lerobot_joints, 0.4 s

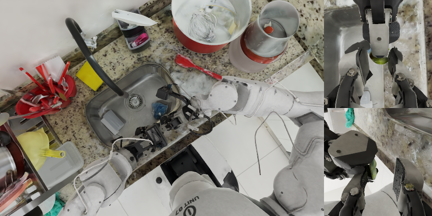R joints -44 -26 43 -123 42 24 45, 328 -51 326, 9 87 -48, 12 -49 -87, 37. L joints 20 -44 -21 -122 23 -21 -47, 328 -33 335, 9 -75 -65, -99 2 -16, 24. Camera 355 -72 937, 5 -3 -100, -56 -83 0
{"right_j1.pos": -44.2, "right_j2.pos": -26.4, "right_j3.pos": 43.1, "right_j4.pos": -122.6, "right_j5.pos": 42.0, "right_j6.pos": 23.9, "right_j7.pos": 44.9, "right_grip.pos": 31, "left_j1.pos": 19.6, "left_j2.pos": -44.4, "left_j3.pos": -21.4, "left_j4.pos": -122.2, "left_j5.pos": 23.3, "left_j6.pos": -21.3, "left_j7.pos": -47.2, "left_grip.pos": 20}

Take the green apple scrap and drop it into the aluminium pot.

{"right_j1.pos": -43.5, "right_j2.pos": -28.9, "right_j3.pos": 42.0, "right_j4.pos": -122.1, "right_j5.pos": 40.5, "right_j6.pos": 24.8, "right_j7.pos": 44.1, "right_grip.pos": 30, "left_j1.pos": 19.6, "left_j2.pos": -44.4, "left_j3.pos": -21.4, "left_j4.pos": -122.2, "left_j5.pos": 23.3, "left_j6.pos": -21.3, "left_j7.pos": -47.2, "left_grip.pos": 18}
